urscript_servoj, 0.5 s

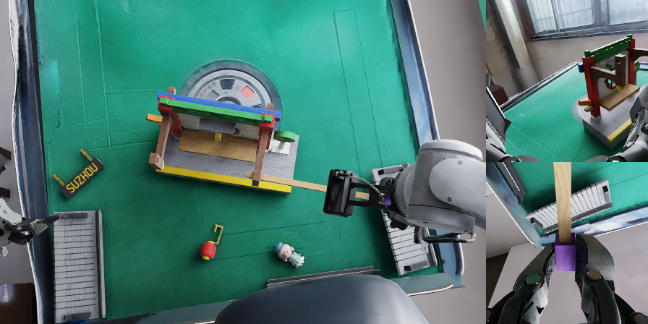R joints 62 -34 -51 -134 12 -6 71, 272 -223 270, 3 -1 -100, 95 -31 3, 18. L joints 100 -21 -76 -83 63 -33 72, 371 354 305, 56 -77 30, -76 -62 -18, 120. Camera 216 33 1147, 17 -2 -98, -13 -99 0
servoj([1.0872, -0.6014, -0.8962, -2.3445, 0.2165, -0.1109, 1.2366]) # right
rq_move(216) # right
servoj([1.7368, -0.3619, -1.3215, -1.4538, 1.1002, -0.5713, 1.2621]) # left
rq_move(1) # left

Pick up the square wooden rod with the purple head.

servoj([1.0221, -0.7506, -0.8322, -2.2909, 0.2823, -0.0530, 1.1708]) # right
rq_move(255) # right
